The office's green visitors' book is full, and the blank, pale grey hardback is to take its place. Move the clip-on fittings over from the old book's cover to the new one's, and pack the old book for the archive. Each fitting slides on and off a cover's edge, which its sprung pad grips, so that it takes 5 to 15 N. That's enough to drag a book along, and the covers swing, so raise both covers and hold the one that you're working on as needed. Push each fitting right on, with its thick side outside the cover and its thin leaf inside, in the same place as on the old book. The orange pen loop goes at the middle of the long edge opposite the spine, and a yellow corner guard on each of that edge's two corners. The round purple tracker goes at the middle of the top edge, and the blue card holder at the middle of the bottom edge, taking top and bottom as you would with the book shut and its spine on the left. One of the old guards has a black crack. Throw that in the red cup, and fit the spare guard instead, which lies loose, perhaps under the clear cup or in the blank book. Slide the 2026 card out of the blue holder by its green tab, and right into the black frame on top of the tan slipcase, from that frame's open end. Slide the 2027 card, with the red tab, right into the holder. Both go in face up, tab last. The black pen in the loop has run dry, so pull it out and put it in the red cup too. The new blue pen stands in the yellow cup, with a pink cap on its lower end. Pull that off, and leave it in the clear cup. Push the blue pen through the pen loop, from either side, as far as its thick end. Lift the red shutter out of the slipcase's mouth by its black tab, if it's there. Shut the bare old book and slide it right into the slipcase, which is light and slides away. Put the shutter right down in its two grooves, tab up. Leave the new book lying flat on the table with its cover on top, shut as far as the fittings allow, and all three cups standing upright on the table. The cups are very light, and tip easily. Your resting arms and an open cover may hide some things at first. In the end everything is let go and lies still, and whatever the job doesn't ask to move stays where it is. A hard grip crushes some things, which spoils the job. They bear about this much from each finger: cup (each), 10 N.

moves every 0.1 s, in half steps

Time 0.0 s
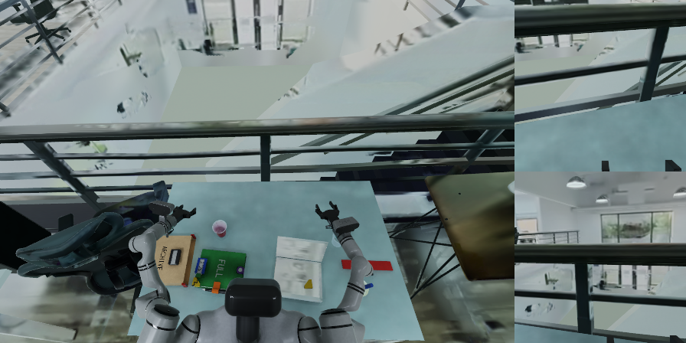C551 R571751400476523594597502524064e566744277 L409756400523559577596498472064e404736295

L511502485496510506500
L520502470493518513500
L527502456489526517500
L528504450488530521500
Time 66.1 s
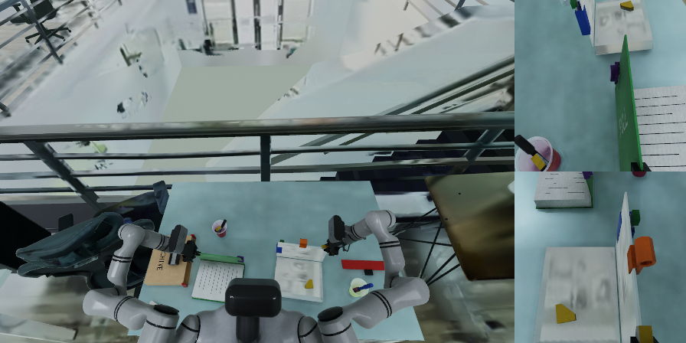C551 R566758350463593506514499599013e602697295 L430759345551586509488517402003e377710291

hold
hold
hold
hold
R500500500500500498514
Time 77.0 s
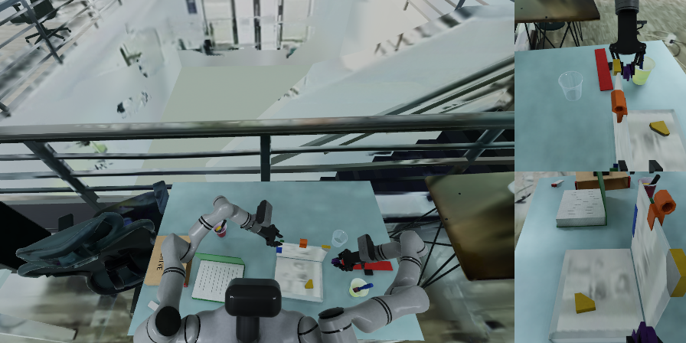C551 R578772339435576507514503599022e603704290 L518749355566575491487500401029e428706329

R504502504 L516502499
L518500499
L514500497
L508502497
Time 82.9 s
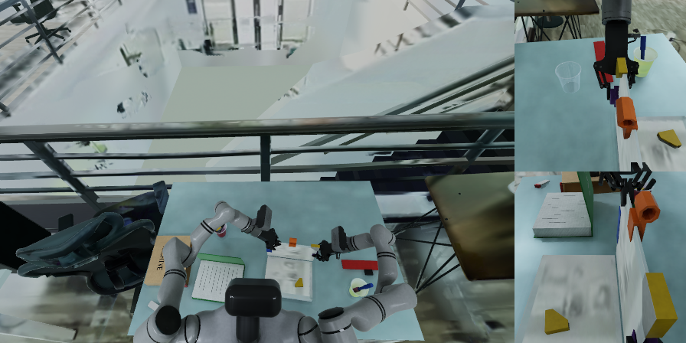C551 R557777351437577509514500599022e599711292 L518758355566575491486500401003e428711327

R488498499
R490498499
R490498499
R488496499
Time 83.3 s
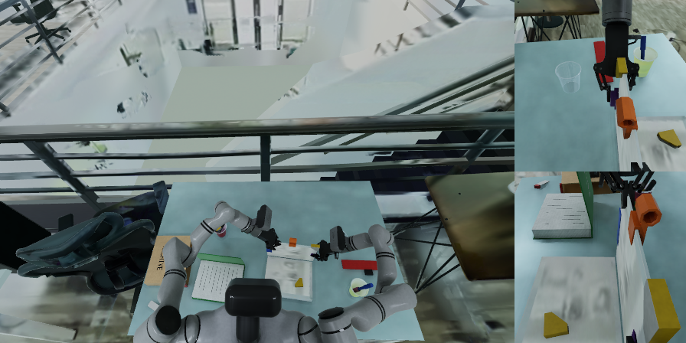C551 R555777351436577509514500599022e598711292 L518758355566575491486500401003e428711327

R488496499
R500500500500500500490
hold
hold
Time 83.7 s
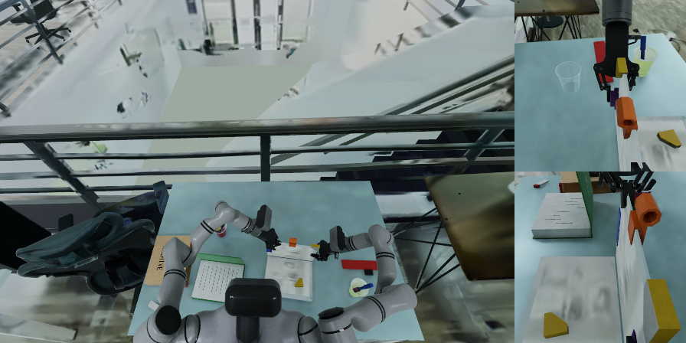C551 R555777351437577509515500599022e599711292 L518758355566575491486500401003e428711327

hold
hold
R498500500500500500514 L500500498500500498521
R498500500500500500514 L500500498500500498521
R500500500500500500513 L500500496500502500517
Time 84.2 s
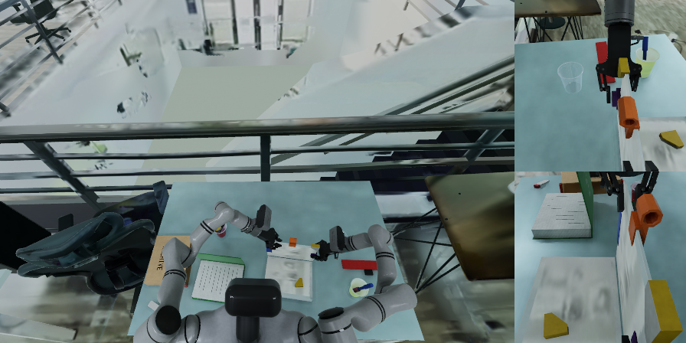C551 R555777351437577509514500599033e598711292 L518758356566574491487500401020e427711327

L502500494
L502500496
hold
hold
L482480499500500500505
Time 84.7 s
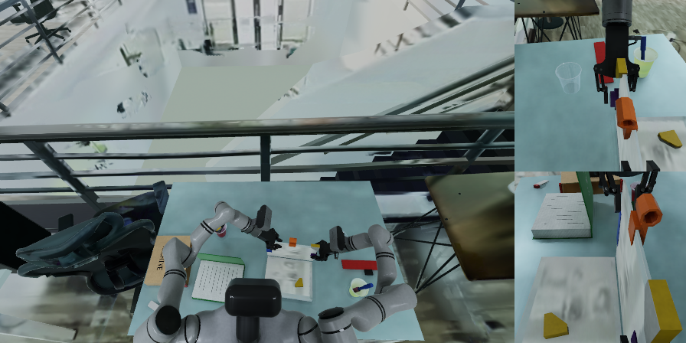C551 R555777351437577509515500599035e599711292 L517758355566575490486500401023e427711327

L466462503500500500505
R516480497 L471462488500496504505
R534460493 L481476465501494508500
R537442491506494500500 L498492452503496510500
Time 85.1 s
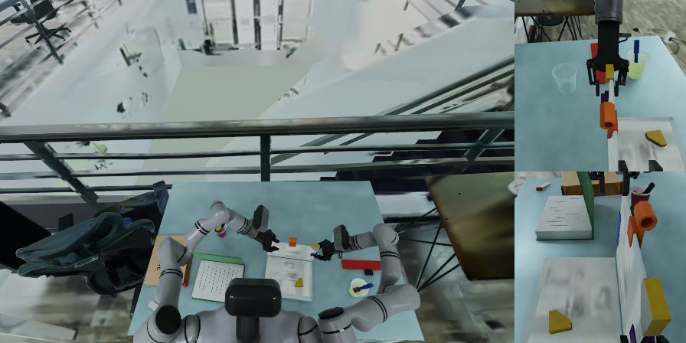C551 R559771350437577509513499599035e600708292 L514751350564576492488499401029e423710327

R533434489512488499500 L503506458503494510500
R527442488512488501500 L507508463503496508500
R517448483516484501500 L513510455501496508500
R506446479522478500500 L516512447501496510500
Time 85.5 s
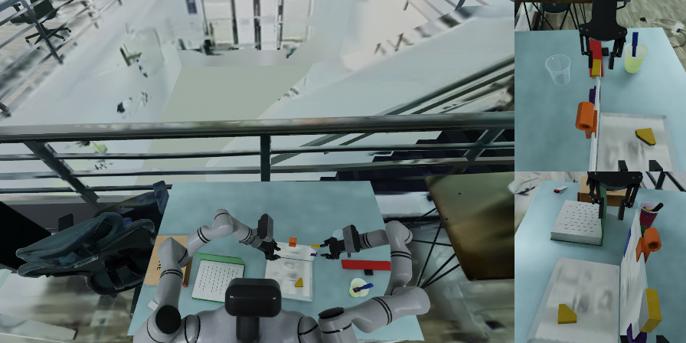C551 R563759348435575510502488599035e603703289 L516753341559580495493499400029e424711327

R500444478524474502495 L522518440501498512500
R500448478524476502495 L522524444503496512500
R498448478524476502495 L520534450503496512506
R498448478524474500500 L521542456501496512506
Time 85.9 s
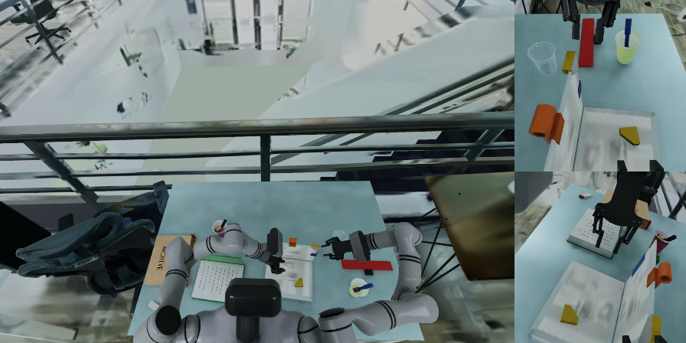C551 R562748344432572511483470594030e605700285 L520759330552585498497499400032e430712327

R499456482520478500500 L520552466501494512509
R499462484516482501500 L518556471503496510506
R499480490508490501500 L517558481503496510508
R500494498 L517558487501496508506
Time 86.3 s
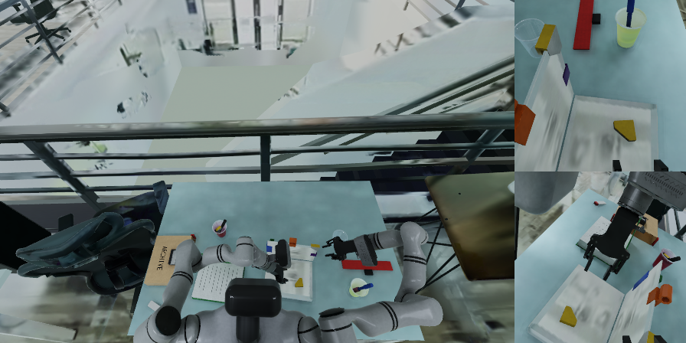C551 R561742341430571511474461588029e606698284 L523770326545589500501500400042e436715325

L510536493
L508530493498498504506e506494504
L508536497500496504505e508490505
L506536500502498506500
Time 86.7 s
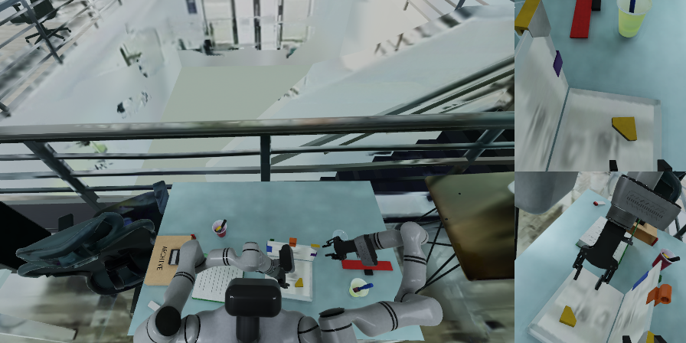C551 R561742341430571511474461588029e606698284 L524778324542591501503500400048e438716324

L506522502
L506518498500498502505
L506518498500498502505
L504518498e505484508
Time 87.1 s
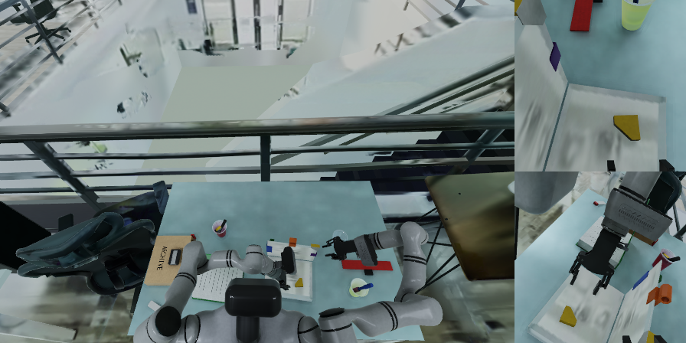C551 R561742341430571511474461588029e606698284 L525782323540591501504500400053e440716324

L504516500e503478512
L502514504500498502500
L502514504
L504514498
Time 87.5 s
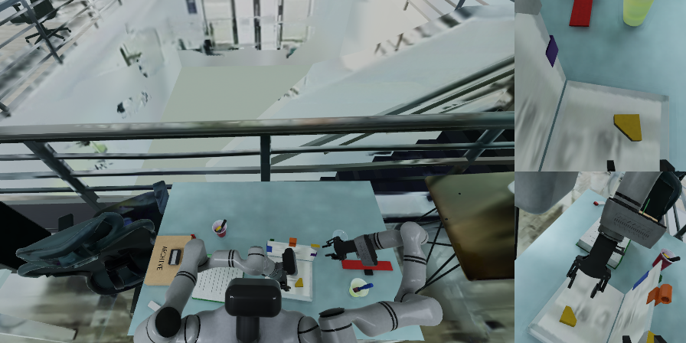C551 R561742341430571511474461588029e606698284 L526784324539592502505500400053e441714325

L502508500e504490504
Le502488506
L498498506
L498500504
